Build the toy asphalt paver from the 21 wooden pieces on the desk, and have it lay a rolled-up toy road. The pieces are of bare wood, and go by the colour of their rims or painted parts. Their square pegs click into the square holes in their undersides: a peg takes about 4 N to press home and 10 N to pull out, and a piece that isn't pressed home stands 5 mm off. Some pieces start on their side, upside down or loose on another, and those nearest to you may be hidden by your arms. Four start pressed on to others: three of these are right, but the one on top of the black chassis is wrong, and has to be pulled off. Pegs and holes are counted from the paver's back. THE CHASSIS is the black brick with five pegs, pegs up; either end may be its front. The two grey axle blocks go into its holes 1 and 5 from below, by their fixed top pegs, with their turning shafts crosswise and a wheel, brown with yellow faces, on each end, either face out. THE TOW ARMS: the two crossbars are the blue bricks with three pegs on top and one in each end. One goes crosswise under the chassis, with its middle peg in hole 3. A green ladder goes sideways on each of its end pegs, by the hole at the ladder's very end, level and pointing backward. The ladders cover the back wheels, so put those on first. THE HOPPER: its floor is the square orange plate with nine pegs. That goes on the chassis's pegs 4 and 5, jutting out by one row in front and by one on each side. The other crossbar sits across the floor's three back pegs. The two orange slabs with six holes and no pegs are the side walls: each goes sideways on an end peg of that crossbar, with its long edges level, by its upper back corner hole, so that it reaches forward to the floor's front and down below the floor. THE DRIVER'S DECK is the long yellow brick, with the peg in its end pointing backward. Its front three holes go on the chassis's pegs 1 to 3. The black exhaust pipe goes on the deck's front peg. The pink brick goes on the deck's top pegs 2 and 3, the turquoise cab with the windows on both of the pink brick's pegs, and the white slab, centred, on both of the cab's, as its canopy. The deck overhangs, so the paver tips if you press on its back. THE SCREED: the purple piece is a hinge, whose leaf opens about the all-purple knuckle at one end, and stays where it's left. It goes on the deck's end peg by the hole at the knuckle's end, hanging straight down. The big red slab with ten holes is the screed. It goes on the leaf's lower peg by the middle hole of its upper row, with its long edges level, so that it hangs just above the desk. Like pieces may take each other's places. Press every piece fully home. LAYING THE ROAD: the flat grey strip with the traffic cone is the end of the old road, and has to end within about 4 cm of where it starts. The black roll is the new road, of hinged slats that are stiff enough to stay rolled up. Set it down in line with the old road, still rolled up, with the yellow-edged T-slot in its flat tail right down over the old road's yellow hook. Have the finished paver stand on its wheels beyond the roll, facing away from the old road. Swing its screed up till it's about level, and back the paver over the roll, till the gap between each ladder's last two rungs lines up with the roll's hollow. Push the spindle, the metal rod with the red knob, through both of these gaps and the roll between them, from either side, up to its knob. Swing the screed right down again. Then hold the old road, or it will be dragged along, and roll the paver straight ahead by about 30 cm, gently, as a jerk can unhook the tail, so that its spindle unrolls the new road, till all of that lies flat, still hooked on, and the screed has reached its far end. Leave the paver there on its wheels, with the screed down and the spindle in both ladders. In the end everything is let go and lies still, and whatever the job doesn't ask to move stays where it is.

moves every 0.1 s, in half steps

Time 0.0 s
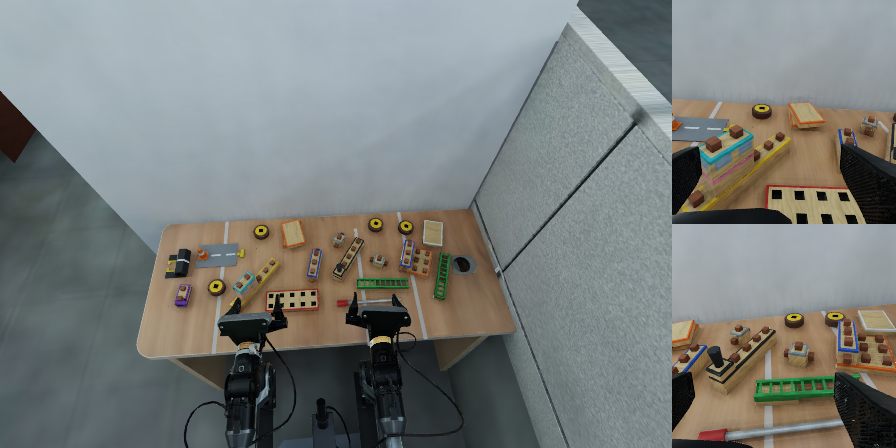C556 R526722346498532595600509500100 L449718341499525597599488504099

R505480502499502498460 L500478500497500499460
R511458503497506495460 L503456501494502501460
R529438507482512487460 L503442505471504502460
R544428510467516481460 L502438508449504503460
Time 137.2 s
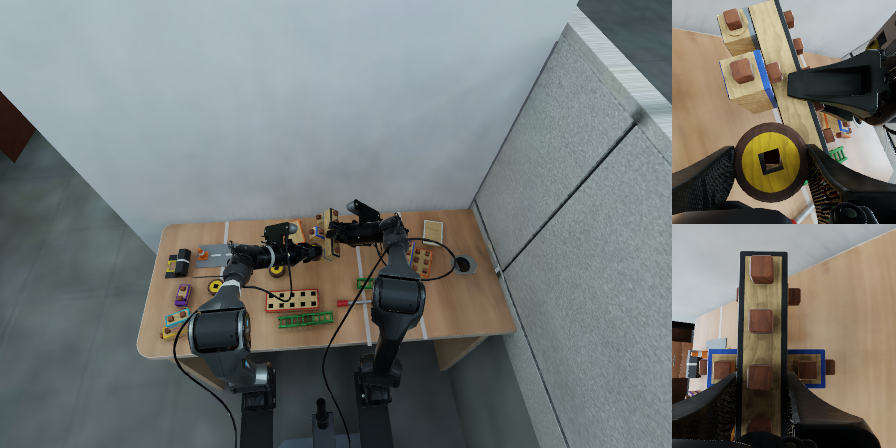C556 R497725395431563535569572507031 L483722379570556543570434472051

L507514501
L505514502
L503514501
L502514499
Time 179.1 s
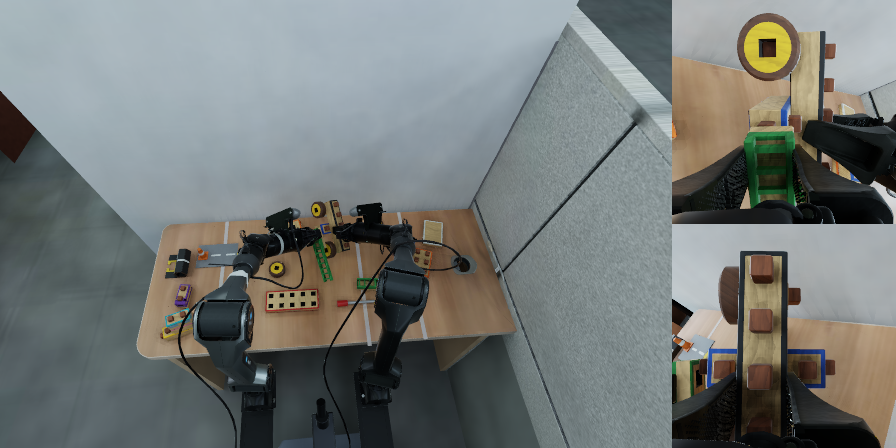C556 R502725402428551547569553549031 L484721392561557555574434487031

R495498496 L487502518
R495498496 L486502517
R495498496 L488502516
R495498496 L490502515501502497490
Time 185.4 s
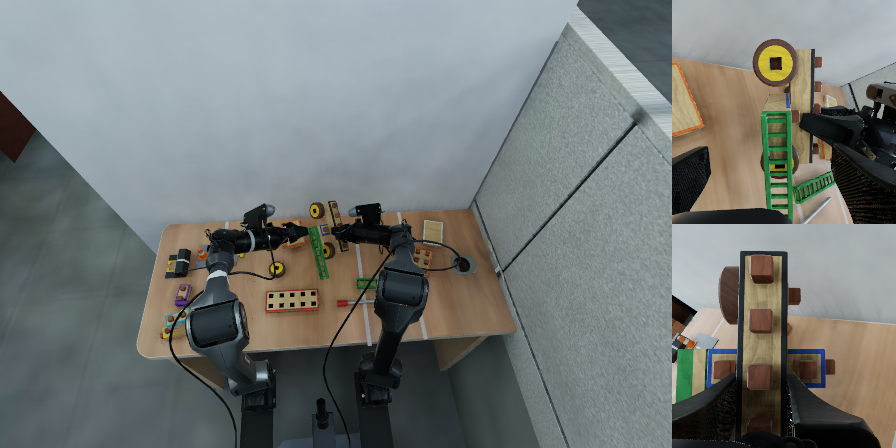C556 R501725401427551545568554549031 L471712387570554548567428482087

L494494494
L499496498
L498496501
L498496501
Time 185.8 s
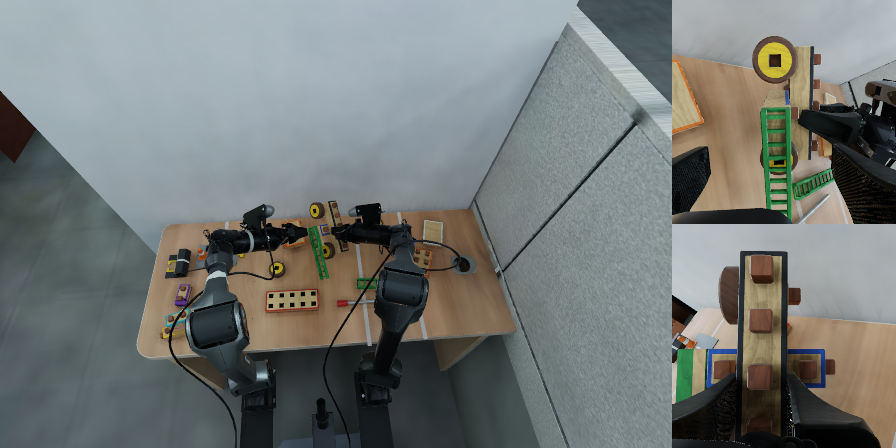C556 R501725401427551545568554549031 L471712387570554547567428482087

L498496501
L498496501
hold
hold
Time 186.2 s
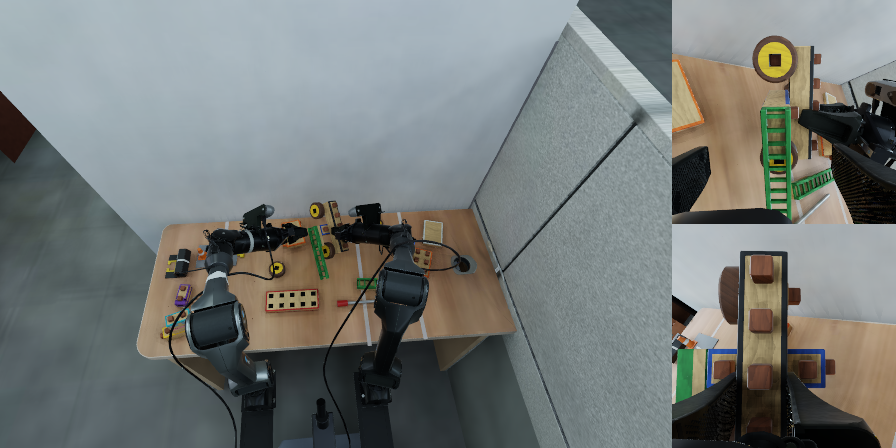C556 R501725401427551545568554549031 L471712387570554547568428482087

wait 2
R520498487494508494490
R540496474492518489490
R576492447481534478490 L520508512502502508500
R607492428475548470490 L541520521503506514500
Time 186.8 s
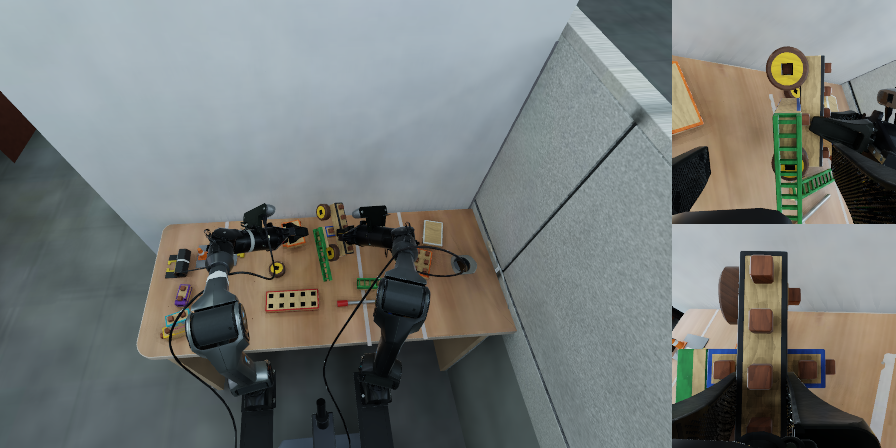C556 R507723396435558550576551539031 L472712387569555547569430481087

R626494418470556466490 L575538541506512528500
R631496415468558463490 L598556558509514538500
R633498414468558463490 L612568569510516544500
R635496413468560463490 L614570572511514546500
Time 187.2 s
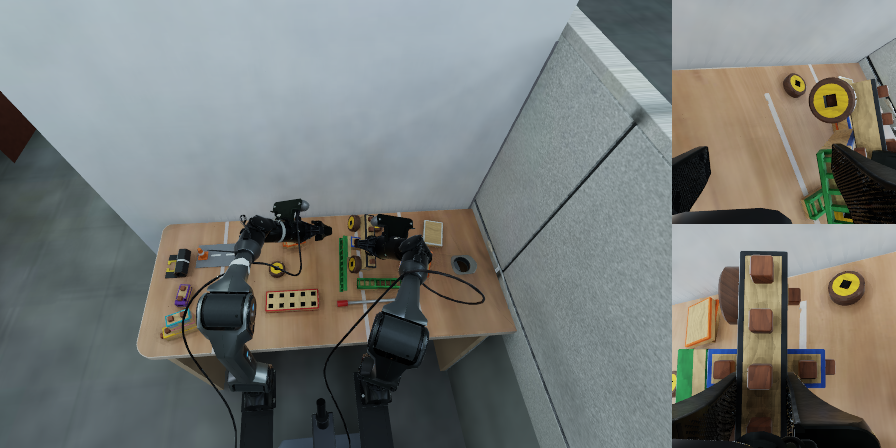C556 R527720383464576554592539506031 L489719395563566542578446469087

R636494410470560462490 L613570573512514548500
R636494410470560462490 L614568572512514548500
R635492409470560462490 L614566572514516547500
R637488409471558459490 L616566571514516547500
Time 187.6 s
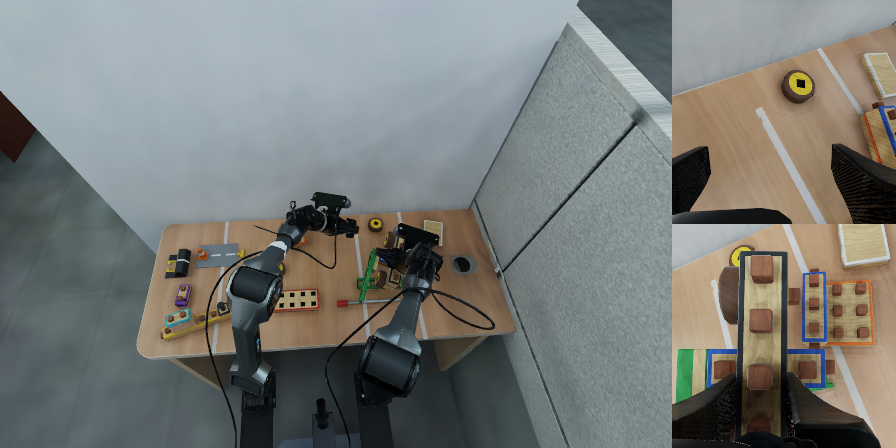C556 R546720369496589545594519472031 L509729406548578540585470457087

R619484426478550464490 L616564571514516547500
R601482443483540468490 L618564570513516545500
R564484467491524480490 L596556555509514538500
R540486485497514486490 L574548540506512533500
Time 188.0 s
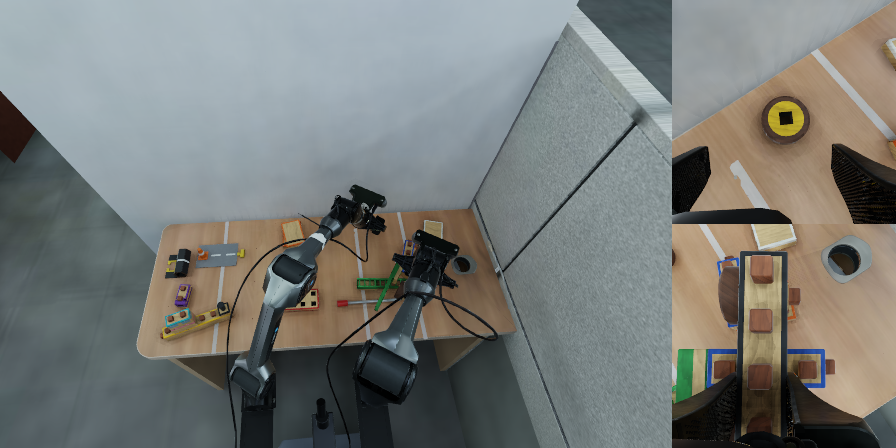C556 R558719360514593534588504453031 L526737416534584541585491448087

R523488497501506490490 L541532521504506520500
R519490501504504491490 L518518508503502510500
R517490502504502491490 L506508503
R517490502504502491490 L504504503
